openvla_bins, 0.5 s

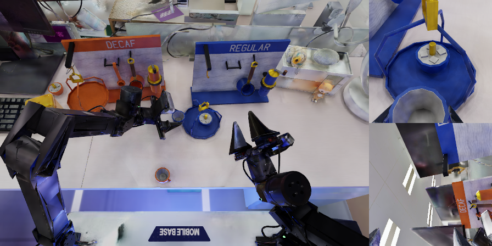R 145 -3 536, -27 -92 29, -32 37 87, 62. L -25 -19 763, 87 1 49, 25 85 -47, 47. Camera 716, 2 -48 -88

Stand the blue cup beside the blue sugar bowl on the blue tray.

128 128 129 129 128 128 181 145 123 132 129 127 128 89
